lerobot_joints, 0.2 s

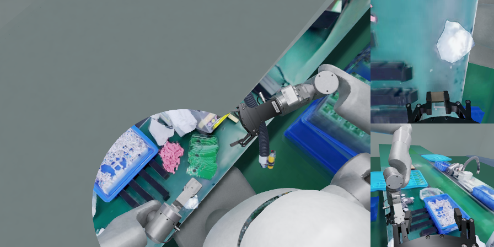R joints -33 58 17 -127 50 -4 59, 263 -104 339, 15 99 -7, 98 -14 14, 71. L joints -76 48 128 -131 -92 54 38, 163 161 26, 0 -1 -100, -95 -31 0, 20. Camera 184 81 1032, 21 -14 -97, -55 -83 0
{"right_j1.pos": -32.5, "right_j2.pos": 57.7, "right_j3.pos": 16.9, "right_j4.pos": -126.5, "right_j5.pos": 50.4, "right_j6.pos": -3.7, "right_j7.pos": 59.2, "right_grip.pos": 100, "left_j1.pos": -76.1, "left_j2.pos": 47.7, "left_j3.pos": 127.6, "left_j4.pos": -131.0, "left_j5.pos": -91.6, "left_j6.pos": 53.9, "left_j7.pos": 38.3, "left_grip.pos": 28}

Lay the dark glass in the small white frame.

{"right_j1.pos": -32.5, "right_j2.pos": 57.7, "right_j3.pos": 16.9, "right_j4.pos": -126.5, "right_j5.pos": 50.4, "right_j6.pos": -3.7, "right_j7.pos": 59.2, "right_grip.pos": 100, "left_j1.pos": -78.6, "left_j2.pos": 47.7, "left_j3.pos": 131.2, "left_j4.pos": -131.8, "left_j5.pos": -85.2, "left_j6.pos": 54.9, "left_j7.pos": 33.2, "left_grip.pos": 23}
